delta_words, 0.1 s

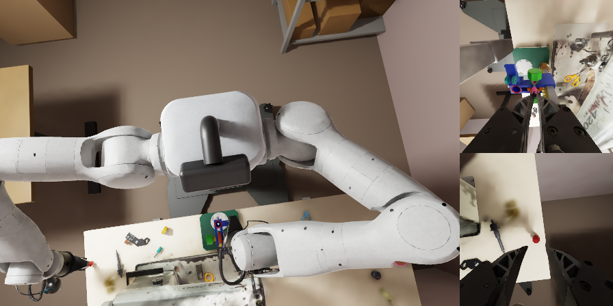R -523 973 -245, 1 97 -26, -100 1 -2, 38. L -12 867 -138, -31 95 -6, 11 -2 -99, 8. Camera 1047, 0 99 16, 100 0 0

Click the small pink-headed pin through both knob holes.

R right 0 L down 2 near 1 tipaway 0 close 8
